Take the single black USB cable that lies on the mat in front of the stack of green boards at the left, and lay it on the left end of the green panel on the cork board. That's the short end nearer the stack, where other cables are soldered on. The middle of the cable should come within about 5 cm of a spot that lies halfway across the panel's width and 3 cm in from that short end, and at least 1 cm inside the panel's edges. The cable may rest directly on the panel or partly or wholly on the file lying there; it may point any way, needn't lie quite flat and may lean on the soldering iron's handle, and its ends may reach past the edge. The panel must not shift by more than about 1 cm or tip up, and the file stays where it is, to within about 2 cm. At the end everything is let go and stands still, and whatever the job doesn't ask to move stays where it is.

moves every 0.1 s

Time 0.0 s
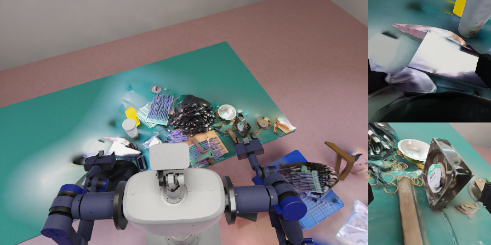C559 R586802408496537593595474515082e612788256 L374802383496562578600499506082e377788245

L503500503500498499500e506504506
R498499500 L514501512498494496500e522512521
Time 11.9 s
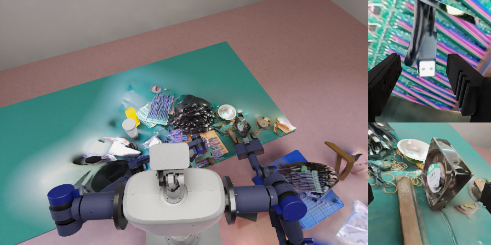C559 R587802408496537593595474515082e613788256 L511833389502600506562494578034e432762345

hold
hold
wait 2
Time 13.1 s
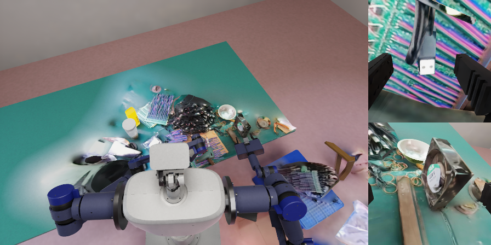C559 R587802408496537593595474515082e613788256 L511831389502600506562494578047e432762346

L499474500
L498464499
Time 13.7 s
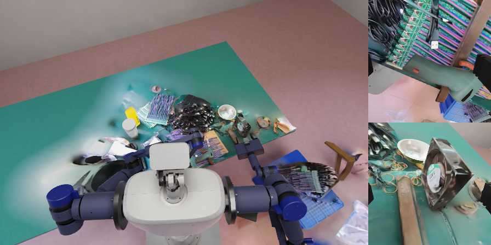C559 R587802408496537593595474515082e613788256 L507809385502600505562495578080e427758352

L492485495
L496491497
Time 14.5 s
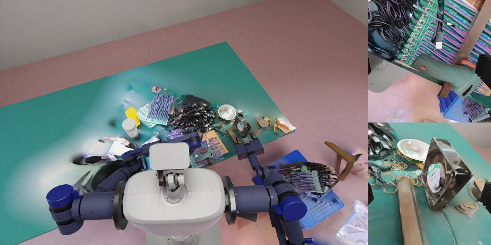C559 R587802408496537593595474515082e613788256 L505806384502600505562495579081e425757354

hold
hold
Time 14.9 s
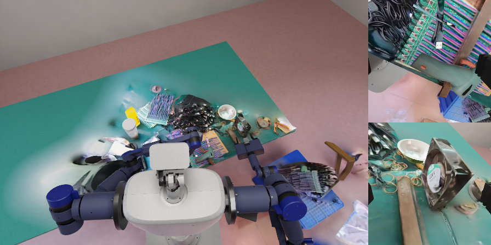C559 R587802408496537593595474515082e613788256 L505806384502600505562495579081e425757354

hold
hold
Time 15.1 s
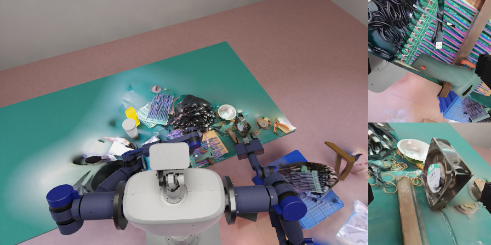C559 R587802408496537593595474515082e613788256 L505806384502600505562495579081e425757354

hold
hold
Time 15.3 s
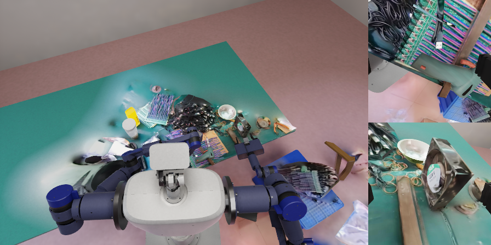C559 R587802408496537593595474515082e613788256 L505806384502600505562495579081e425757354

done
